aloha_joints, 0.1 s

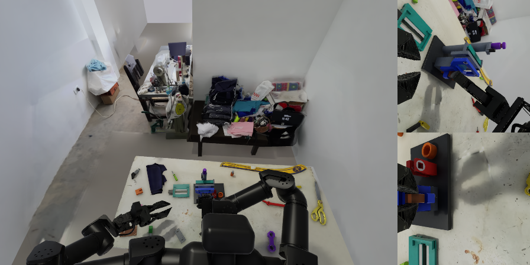R joints -94 -16 113 -127 41 26 83, 362 58 85, 50 4 -87, -7 100 0, 14. L joints -50 113 -101 -129 51 -30 -21, 280 241 134, 50 -78 -38, -84 -54 0, 19. Camera -62 75 1182, 63 3 -77, 7 -100 1
[-0.871, 1.976, -1.765, -2.260, 0.890, -0.531, -0.371, 0.20, -1.642, -0.273, 1.968, -2.222, 0.710, 0.457, 1.449, 0.14]

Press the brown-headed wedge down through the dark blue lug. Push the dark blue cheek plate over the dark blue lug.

[-0.859, 1.980, -1.777, -2.304, 0.865, -0.504, -0.320, 0.28, -1.642, -0.273, 1.968, -2.222, 0.709, 0.457, 1.448, 0.28]
